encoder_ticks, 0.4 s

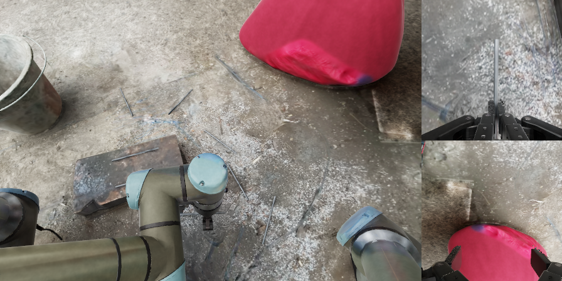R joints 46 -127 111 -96 -70 -42, 378 -530 432, 48 1 -88, -4 100 0, 88. L joints 9 -75 119 -133 -96 7, 179 17 41, -10 2 -99, 99 5 -10, 6. Camera 80 3 771, 42 0 -91, 0 -100 0
2568,607,3310,955,1250,1573,88,2152,1198,3404,536,953,2128,6

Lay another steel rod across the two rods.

2568,607,3310,955,1250,1573,88,2216,1046,3441,640,965,1819,0
